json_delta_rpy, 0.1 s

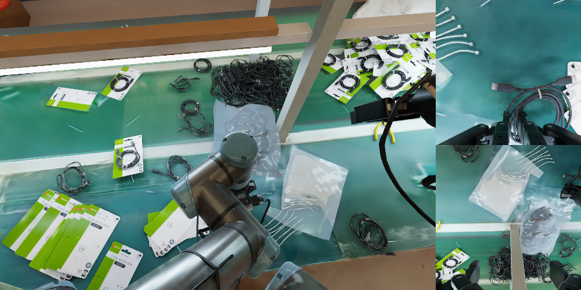R 376 -317 411, 47 2 -88, 0 100 3, 87. L 373 -69 42, 0 1 -100, -10 99 1, 14. Camera 150 1 754, 51 -6 -86, -12 -99 0

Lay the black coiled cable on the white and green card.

{"left": {"position": {"x": -0.2, "y": 1.7, "z": 0.6}, "rotation": {"roll": 0.0, "pitch": 0.0, "yaw": 0.2}, "grip": 0.00}}
